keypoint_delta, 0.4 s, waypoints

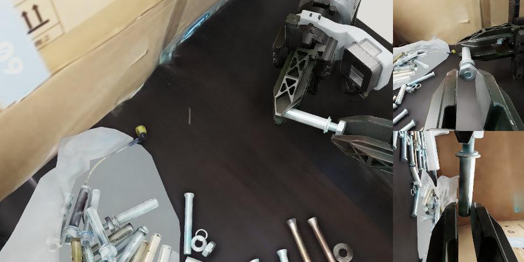R 84 461 259, -41 1 -91, -14 -99 5, 10. L 145 453 231, -89 17 42, 45 19 87, 16. Camera 562, 0 89 46, 100 0 0

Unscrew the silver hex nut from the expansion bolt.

R502501499498488501501509500 L501501497490475488512518520
